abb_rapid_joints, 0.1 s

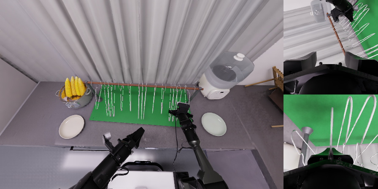R joints 8 92 -77 -23 38 33, 450 -289 169, 71 -16 -68, 22 98 0, 2. L joints -64 76 -101 32 50 -104, 232 6 429, 74 -62 -24, -2 35 -94, 60. Camera 150 -9 865, 53 0 -85, 0 -100 0
T_ROB_R: MoveAbsJ [8.2,91.9,-76.8,-23.0,37.6,33.2], vmax, fine, tool0;
T_ROB_R: g_MoveTo 2.3;
T_ROB_L: MoveAbsJ [-64.4,76.4,-100.7,31.7,49.9,-104.1], vmax, fine, tool0;
T_ROB_L: g_MoveTo 59.7;

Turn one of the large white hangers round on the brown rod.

T_ROB_R: MoveAbsJ [4.8,93.3,-85.5,-14.1,42.7,21.6], vmax, fine, tool0;
T_ROB_R: g_MoveTo 0.0;
T_ROB_L: g_MoveTo 59.6;
